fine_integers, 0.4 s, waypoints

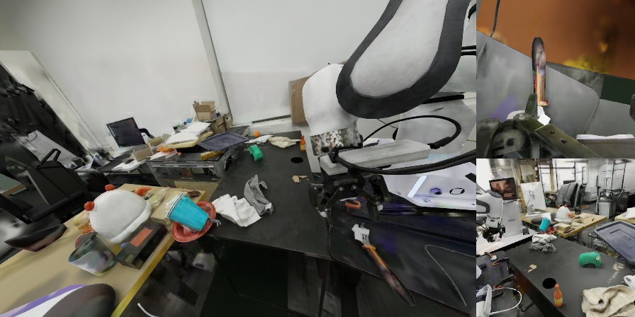R 163 268 134, -26 36 -90, 90 43 -8, 88. Camera 227 539 463, 54 -70 -46, -84 -50 -22
16300,26798,13446,-14645,-22776,-2352,8788

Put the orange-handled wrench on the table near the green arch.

11085,24255,6273,-13831,-22828,-3662,5210
